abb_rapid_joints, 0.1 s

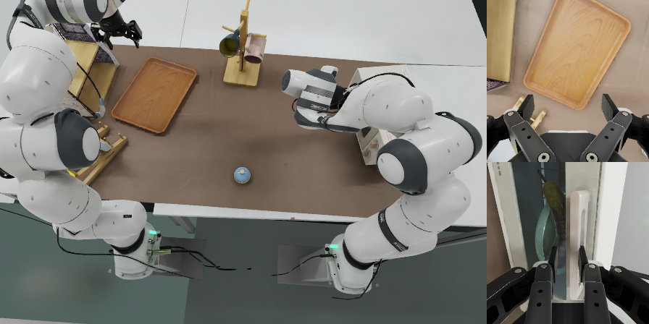R joints 7 10 19 -121 -61 93 45, 526 -407 177, 15 -88 -45, 7 -45 89, 26. L joints 0 0 -3 -98 0 105 -6, 592 459 318, 9 0 -100, 15 -99 1, 88. Camera -153 8 1077, 40 1 -92, 6 -100 2
T_ROB_R: MoveAbsJ [7.3,9.6,18.7,-120.9,-61.4,92.6,44.9], vmax, fine, tool0;
T_ROB_R: g_MoveTo 25.9;
T_ROB_L: MoveAbsJ [-0.1,0.1,-2.8,-98.2,-0.2,104.8,-5.7], vmax, fine, tool0;
T_ROB_L: g_MoveTo 87.6;

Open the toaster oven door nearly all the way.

T_ROB_R: MoveAbsJ [10.8,15.1,19.8,-117.9,-61.4,88.3,48.9], vmax, fine, tool0;
